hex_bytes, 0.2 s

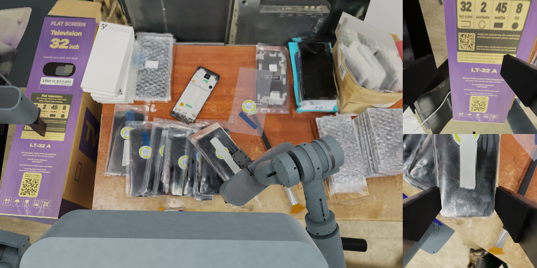R 96 862 167, -10 98 16, 80 -1 59, 68. L -405 820 269, 1 100 -2, 100 -2 -4, 88. Camera 927, 0 95 30, 100 0 0

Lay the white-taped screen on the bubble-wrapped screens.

88C80D7D08988235C05A3800800800800800800011
